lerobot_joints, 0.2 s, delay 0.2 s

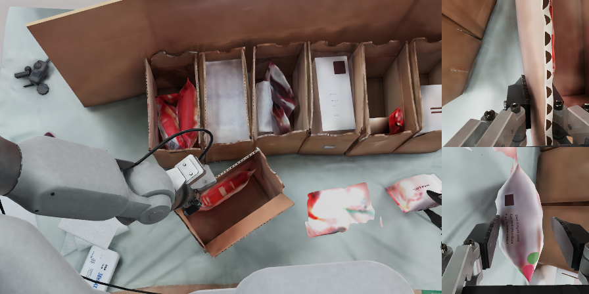R joints -130 42 59 101 -42 35 0, 248 -402 84, 68 41 -61, 64 9 76, 53. L joints 129 54 -54 -129 -99 16 -20, 291 119 124, 13 -22 -97, -87 -49 -1, 5. Camera 97 77 1275, 25 -1 -97, -6 -100 0
{"right_j1.pos": -130.2, "right_j2.pos": 42.3, "right_j3.pos": 59.2, "right_j4.pos": 100.9, "right_j5.pos": -41.8, "right_j6.pos": 35.5, "right_j7.pos": -0.3, "right_grip.pos": 53, "left_j1.pos": 129.3, "left_j2.pos": 54.4, "left_j3.pos": -54.0, "left_j4.pos": -128.8, "left_j5.pos": -98.9, "left_j6.pos": 16.1, "left_j7.pos": -19.7, "left_grip.pos": 5}

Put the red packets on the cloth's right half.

{"right_j1.pos": -144.6, "right_j2.pos": 36.9, "right_j3.pos": 71.2, "right_j4.pos": 113.4, "right_j5.pos": -31.8, "right_j6.pos": 33.4, "right_j7.pos": -8.4, "right_grip.pos": 40, "left_j1.pos": 129.3, "left_j2.pos": 54.4, "left_j3.pos": -54.0, "left_j4.pos": -128.8, "left_j5.pos": -98.9, "left_j6.pos": 16.1, "left_j7.pos": -19.7, "left_grip.pos": 0}
